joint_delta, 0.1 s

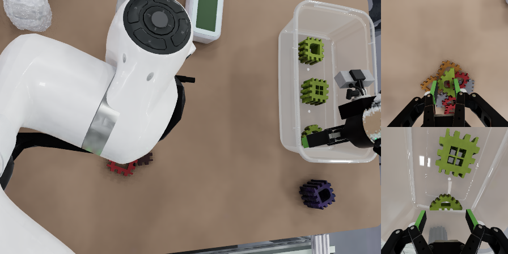R joints 106 -19 -100 -132 -23 128 15, 481 -367 36, -11 -1 -99, 16 -99 -1, 88. L joints -27 25 -2 -103 -6 128 -19, 563 79 34, -5 -10 -99, -7 -99 10, 40. Camera 446 214 721, 8 -36 -93, -2 -93 36

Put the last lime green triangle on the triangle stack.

R341513662527570427456499 L503464491518483456514460
